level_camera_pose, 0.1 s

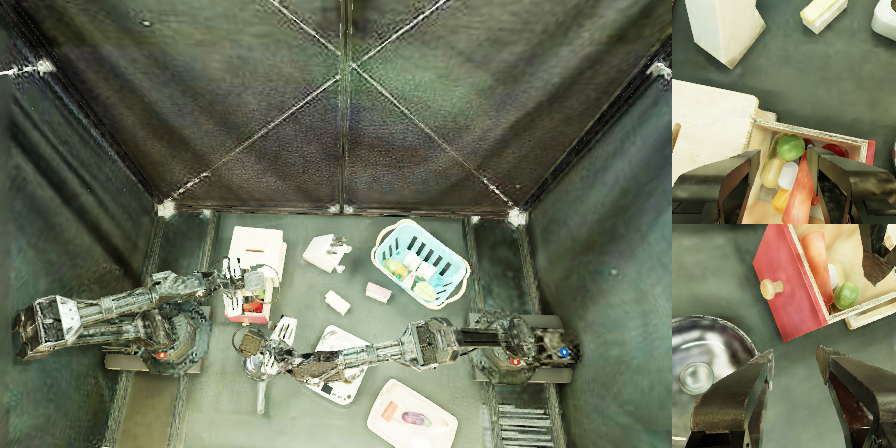R -183 1154 227, -50 68 54, 38 -38 84, 34. L -223 1133 342, 45 86 22, 15 17 -97, 38. Camera 1259, 0 90 43, 100 0 0
R454788307450568554538462584034 L444783335545586522515517403038

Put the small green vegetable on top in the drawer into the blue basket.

L442788335540589520515515402039
